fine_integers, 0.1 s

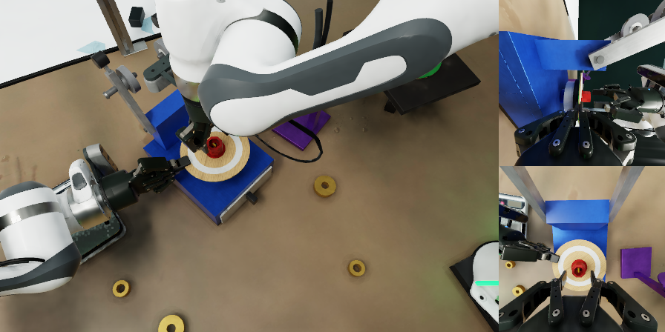R 483 -77 180, -1 0 -100, 36 -93 0, 56. L 484 -4 133, 2 -100 0, 0 0 100, 5. Camera 136 4 788, 39 -18 -90, -42 -91 0
48335,-7685,17991,-30860,-5768,112,5585,48419,-412,13302,15741,186,155,477

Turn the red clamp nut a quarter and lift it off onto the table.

48697,-7520,16922,-30875,-5731,54,5586,48404,-410,13299,15729,197,164,0
